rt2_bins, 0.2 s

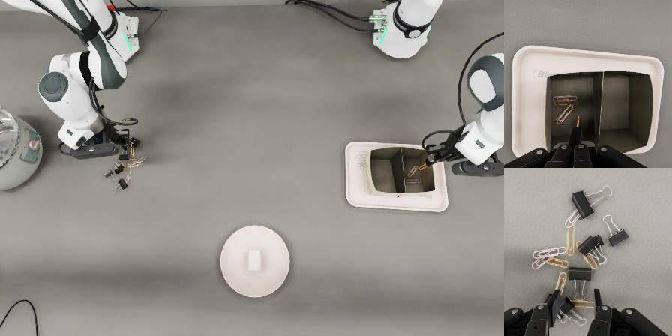R 410 -439 56, 0 0 -100, 13 -99 0, 41. L 501 500 140, 1 -21 -98, 2 -98 21, 2. Camera 835 42 1035, -34 -4 -94, -1 100 -4

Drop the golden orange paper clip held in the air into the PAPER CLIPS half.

0 137 129 115 128 128 125 140 129 127 112 128 128 124 254
